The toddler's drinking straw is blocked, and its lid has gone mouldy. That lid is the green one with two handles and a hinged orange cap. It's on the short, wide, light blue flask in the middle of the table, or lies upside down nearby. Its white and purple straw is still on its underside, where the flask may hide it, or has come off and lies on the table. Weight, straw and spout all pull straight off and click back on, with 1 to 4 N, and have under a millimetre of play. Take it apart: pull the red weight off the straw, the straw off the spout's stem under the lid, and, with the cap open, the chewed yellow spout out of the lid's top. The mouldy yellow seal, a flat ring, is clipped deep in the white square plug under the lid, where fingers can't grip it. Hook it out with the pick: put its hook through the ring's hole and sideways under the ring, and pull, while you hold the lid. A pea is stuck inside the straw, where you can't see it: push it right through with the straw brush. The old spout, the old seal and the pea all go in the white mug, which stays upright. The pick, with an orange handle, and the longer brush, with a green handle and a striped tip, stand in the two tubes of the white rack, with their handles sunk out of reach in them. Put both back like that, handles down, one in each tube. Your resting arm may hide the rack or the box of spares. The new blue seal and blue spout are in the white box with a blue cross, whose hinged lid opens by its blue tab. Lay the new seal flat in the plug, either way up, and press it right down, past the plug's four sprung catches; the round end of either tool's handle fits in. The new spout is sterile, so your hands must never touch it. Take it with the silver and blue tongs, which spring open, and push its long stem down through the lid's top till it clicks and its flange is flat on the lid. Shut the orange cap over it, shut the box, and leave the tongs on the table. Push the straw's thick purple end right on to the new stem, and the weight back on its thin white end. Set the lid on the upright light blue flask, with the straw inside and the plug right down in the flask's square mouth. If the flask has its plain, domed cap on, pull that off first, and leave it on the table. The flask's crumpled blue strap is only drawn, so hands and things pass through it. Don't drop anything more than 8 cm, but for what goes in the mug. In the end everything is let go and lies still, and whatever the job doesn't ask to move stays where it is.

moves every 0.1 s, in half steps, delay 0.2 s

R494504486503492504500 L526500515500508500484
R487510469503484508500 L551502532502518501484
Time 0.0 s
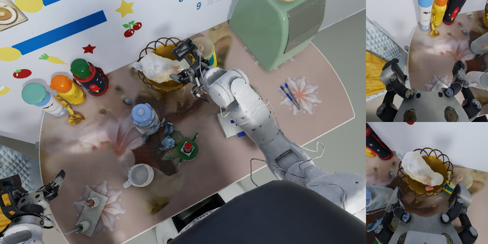C575 R496686355444556561574501567121e582677262 L386682255475558578595498531121e455674154

R489516463503482508500 L566502542503522499490
R497510479503492504500 L541500525501512498500
R497510476502490505500 L541500525502512501500
R488508462504484509500 L553500536502518501500
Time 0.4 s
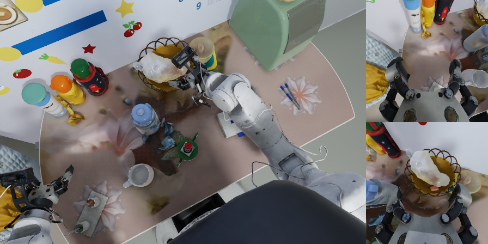C575 R493687349435551557567502574121e585678259 L395682260483557580598498521105e455674155

R490516454503482508500 L566502542503522499500
R489514447504480511500 L564502541503522499500
R490512445504480511500 L564504541503522499500
R491514446504480509500 L562504541503522499500
